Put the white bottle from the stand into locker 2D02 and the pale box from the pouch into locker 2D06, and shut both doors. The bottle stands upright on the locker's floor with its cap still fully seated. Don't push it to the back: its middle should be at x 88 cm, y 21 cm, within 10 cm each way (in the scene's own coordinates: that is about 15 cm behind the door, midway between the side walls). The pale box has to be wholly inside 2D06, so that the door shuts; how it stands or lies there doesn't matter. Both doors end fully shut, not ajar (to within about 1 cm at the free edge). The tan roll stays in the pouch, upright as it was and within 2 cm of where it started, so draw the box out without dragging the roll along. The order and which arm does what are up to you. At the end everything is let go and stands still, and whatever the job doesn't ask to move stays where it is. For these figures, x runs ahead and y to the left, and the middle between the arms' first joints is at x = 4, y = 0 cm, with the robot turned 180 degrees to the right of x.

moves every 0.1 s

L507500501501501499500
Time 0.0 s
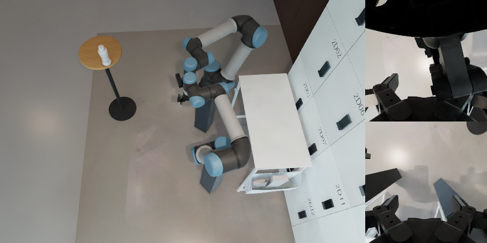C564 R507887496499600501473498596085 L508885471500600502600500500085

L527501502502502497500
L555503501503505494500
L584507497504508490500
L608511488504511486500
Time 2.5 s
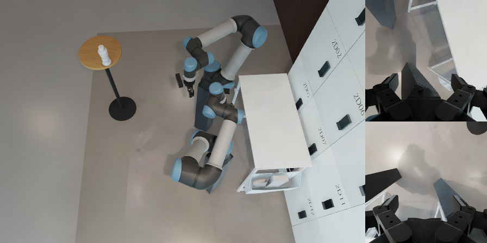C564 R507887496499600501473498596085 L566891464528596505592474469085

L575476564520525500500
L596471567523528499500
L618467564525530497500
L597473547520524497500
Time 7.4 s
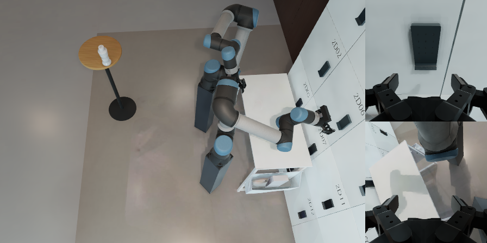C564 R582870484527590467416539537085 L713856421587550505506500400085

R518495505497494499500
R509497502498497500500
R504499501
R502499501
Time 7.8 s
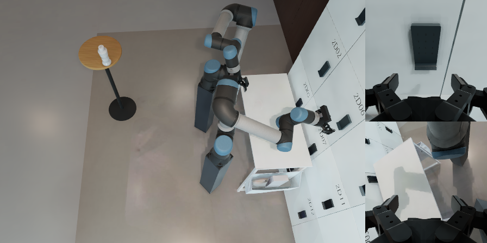C564 R586869485530589466414541531085 L713856421587550505506500400085

hold
hold
R503499498499498500500
R510496492497493500500
R523492483493485501500
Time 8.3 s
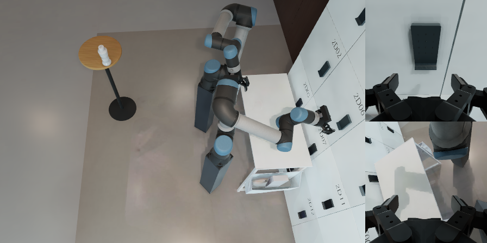C564 R587869485531589465413541528085 L713856421587550505506500400085

R541486474488476501500
R562481467483466501500
R585476464478457501500
R609474466474449500500
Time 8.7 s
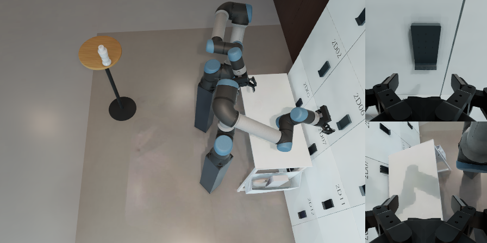C564 R600865478539584463409542500085 L713856421587550505506500400085

R633473474471443499500
R609479484477455499500
R624480497475452498500
R637482513473449496500
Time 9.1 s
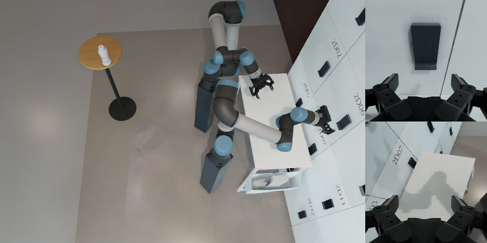C564 R629859473555576466420537454085 L713856421587550505506500400085

R611486515478460496500
R626487531476455494500
R635489549474452492500
R608492544479462493500
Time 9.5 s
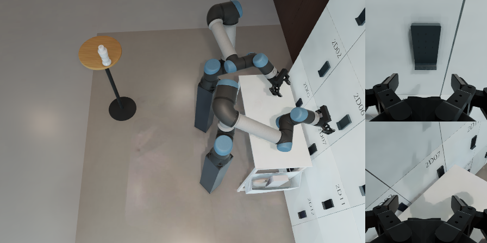C564 R660856479570567475446527421085 L713856421587550505506500400085

R616494560478459491500
R615497574478459490500
R590498562483468492500
R589499571483467491500
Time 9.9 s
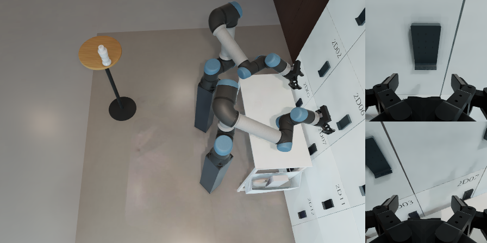C564 R686855494581558489476514404085 L713856421587550505506500400085

R580501574484469491500
R571502572485472491500
R556502560488477493500
R537502541492485495500
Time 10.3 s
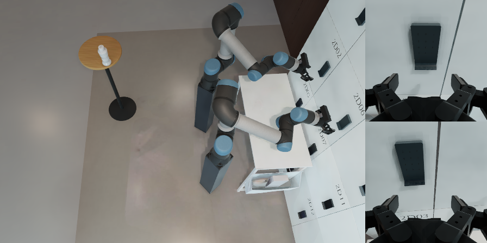C564 R703855511586552502500503400085 L713856421587550505506500400085

R522501524496491497500
R512501511498496498500
R506500504
R503500501
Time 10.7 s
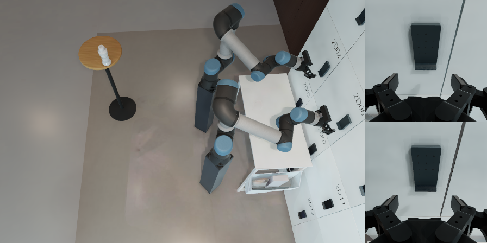C564 R707855516587550505506500400085 L713856421587550505506500400085

R502500499
R501500498
R501500498
hold
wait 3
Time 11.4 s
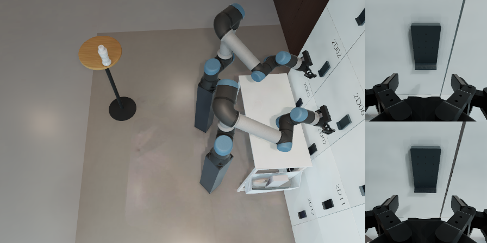C564 R708855516587550505506500400085 L713856421587550505506500400085

R504504500500500501483 L505503501500500500483
R509507500500500501483 L511506501500500500483
R514510501500500501483 L515509501500500500483
R517511501 L518510501
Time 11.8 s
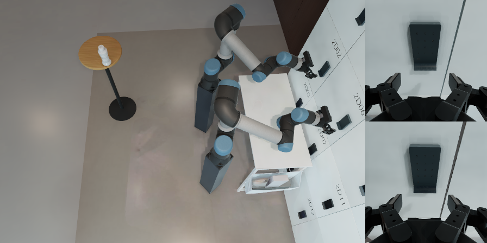C564 R709857515586550505506500400071 L715857421587550505506500400073

R518511502500500500494 L518510502500499500490
R517511502 L518509502
R516510502 L517509502
R514509502 L515508502
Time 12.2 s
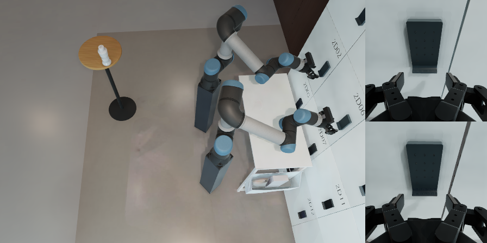C564 R713859516586550505506501400068 L719860421586550505506500400068

R513508502 L514507502
R512507501 L512506502
R511506501 L511505502
R508505501 L509504502
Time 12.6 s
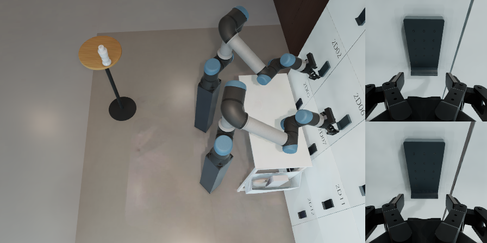C564 R716861516586550505506501400068 L722861421586550505506500400068

R507504501 L508503502
R506504501 L508503502
R506504501 L508503503
R505503501 L507503503
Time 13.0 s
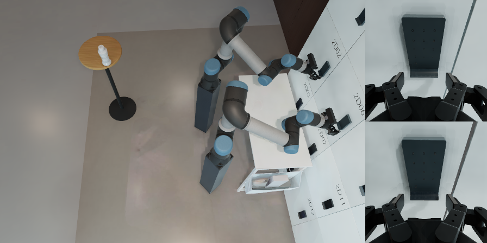C564 R718862516586550505506501400068 L723862421586550505506500400068

R505503501 L507503502
R504502501 L506502502
R504502501 L506502502
R504502502 L505502502
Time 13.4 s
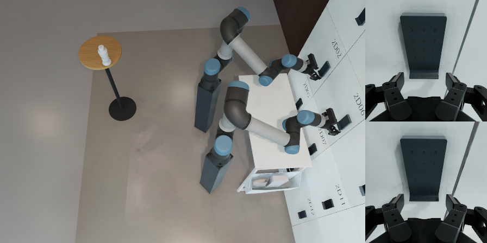C564 R719863516586550505506501400068 L725863421586550505506500400068

R504502502 L505501502
R504502502 L505501502
R504503501 L505501502
R503502501 L504501502
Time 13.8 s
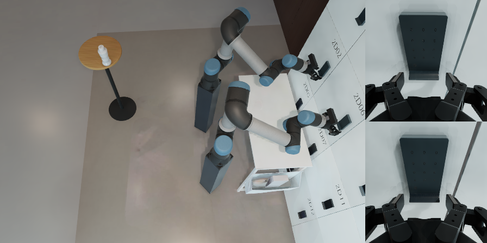C564 R720863516586550505506501400068 L726864421586550505506500400068

R503502501 L504501502
R503502501 L504501502
R504502501 L504501502
R504502501 L505501502
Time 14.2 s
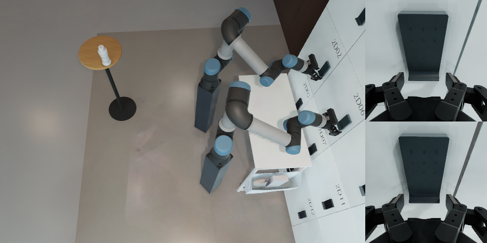C564 R720864516586550505506501400068 L726864421586550505506500400068

R504502501 L505501502
R504502501 L505502502
R503502501 L504501502
R502501501 L503501502
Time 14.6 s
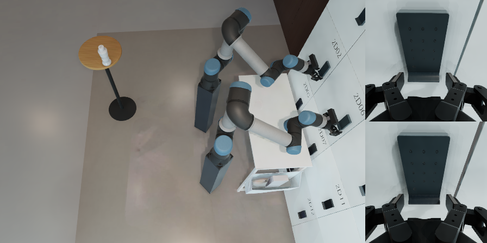C564 R721864516586550505506501400068 L727865421586550505506500400068

R501501501499499500460 L502500502500500500460
R501501501499499500460 L501499502500500500460
R501500501500500500460 L501499502500500500460
L501499502
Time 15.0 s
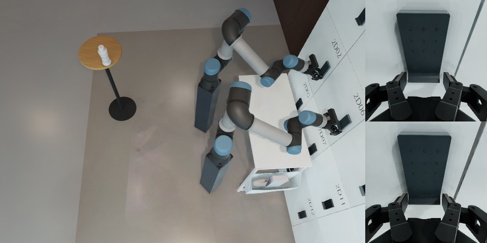C564 R721864516586550505506500400053 L728864421586550505506500400055

R500500501500500500460 L501500502500500500460
R497500502500500500460 L498500501500500500460
R496500502500500500460 L496500501500500500460
R497500502500500500460 L497500501500500500460
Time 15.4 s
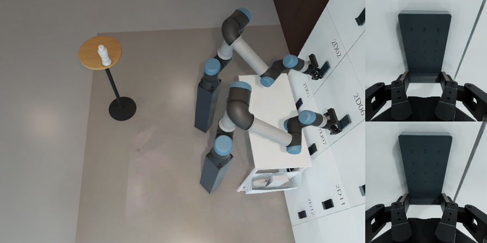C564 R721864516586550505506500400050 L727864422586550505506500400050

R497500502 L497500501
R497500502 L497500501
R498500502 L497500501
R498500502 L498500501
R498500502 L498500501
R498500502
R498500502
R498500502
R498500502
R498500502
R498500502
R498500502
R498500502
R498500502
R498500502
R498500502
R498500502
R492500503500502500490 L494500501500502500490
R486500503500504500490 L489500502500504500490
R480500503500506500490 L484500502500506500490
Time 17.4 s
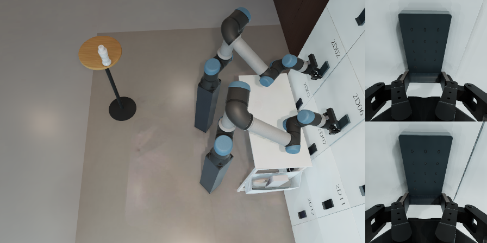C564 R720864516586550504504500400050 L725864422587550504504500400050

R477500503500508500490 L480500502500507500490
R475500504500508500490 L478500503500508500490
R474500504500509500490 L478500503500508500490
R479500504500507500490 L483500503500506500490
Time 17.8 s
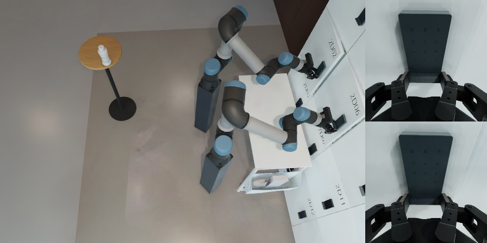C564 R714864517586550497497500400050 L720864422587550498498500400050

R479500504500507500490 L483500503500506500490
R479500505501507500490 L482500504500506500490
R477500505501507500490 L481500504500507500490
R476500506500508500490 L479500505500508500490
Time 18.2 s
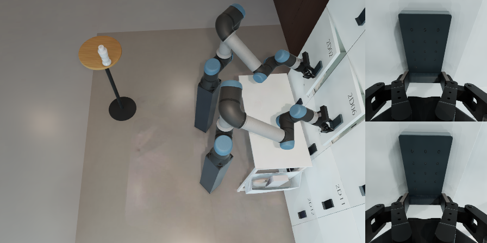C564 R710864517586550492491500400050 L716864422586550493492500400050

R475500506500508500490 L478500505500508500490
R474500506500509500490 L478500505500508500490
R480500506500507500490 L483500505500506500490
R480500506500507500490 L483500505500506500490
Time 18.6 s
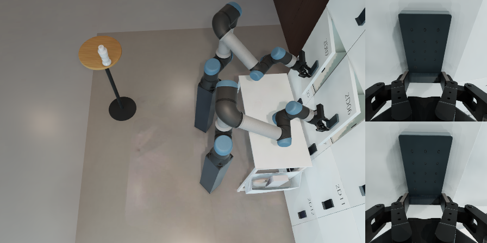C564 R704864518585550486484500401050 L711864423586550487486500401050

R480500507500507500490 L482500506500507500490
R478500508500508500490 L481500507500507500490
R476500508500508500490 L479500507500508500490
R475500509500509500490 L479500508500508500490
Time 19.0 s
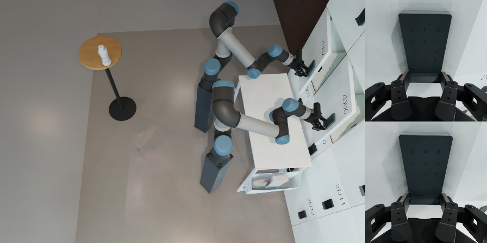C564 R699864520584550481478500402050 L707864425585550482479500402050

R475500509500509500490 L478500508500508500490
R480500507500507500490 L483500506500506500490
R481500508500507499490 L484500507500506500490
R480500509500507499490 L483500508500507500490
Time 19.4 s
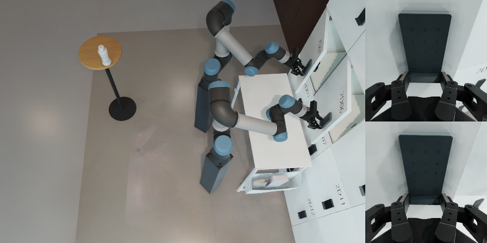C564 R694864521583550475471500404050 L702864426584550477473500404050

R479500510500508500490 L482500509500507500490
R477500510500508500490 L480500510500508500490
R476500511500509500490 L480500510500508500490
R476500511500509500490 L479500510501508500490
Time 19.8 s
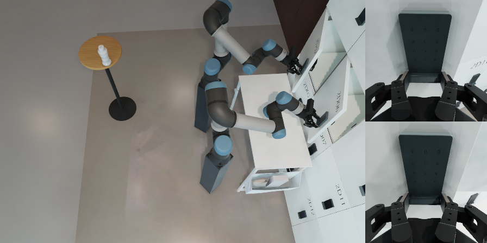C564 R690864523581550470465500406050 L697864428582550471467500406050

R481500509500507500490 L484500508501506500490
R481500510500507500490 L485500509501506500490
R481500510500507500490 L484500510500507500490
R480500512500508500490 L483500511500507500490
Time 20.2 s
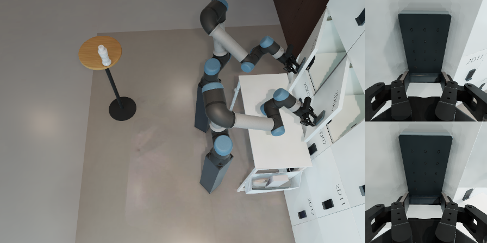C564 R685864525579550465459500409050 L693864430580550467462500408050

R478500513500508500490 L482500512500508500490
R478500513500509500490 L481500512500508500490
R477500514500509500490 L481500513500508500490
R482500511500507500490 L485500510500506500490
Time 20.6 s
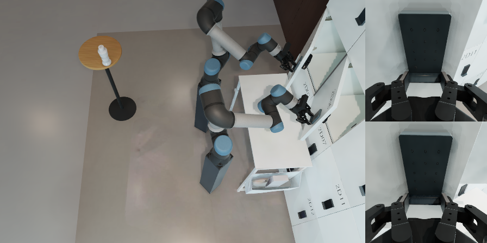C564 R680864528576550459453500412050 L688864432578550461455500411050

R482500511500507500490 L486500511500506500490
R482500512500507500490 L486500511500507501490
R481500513500507500490 L485500512500507501490
R480500515500508500490 L483500514500508501490
